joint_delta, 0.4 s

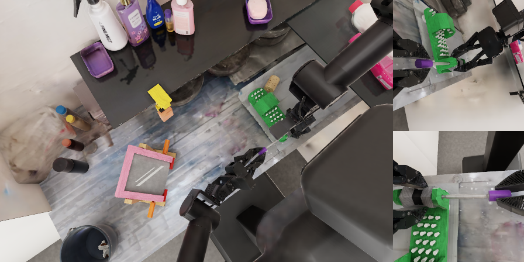R joints -91 -54 141 -135 -56 60 1, 141 -273 65, -17 -8 -98, 98 -1 -17, 34. L joints 5 30 -54 -85 -15 -27 -21, 141 -117 66, 8 -95 -30, -97 0 -26, 18. Camera 188 155 950, 18 -12 -98, -56 -83 0

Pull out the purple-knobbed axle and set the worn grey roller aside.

R483492498482490513502466 L500501500500500499500482
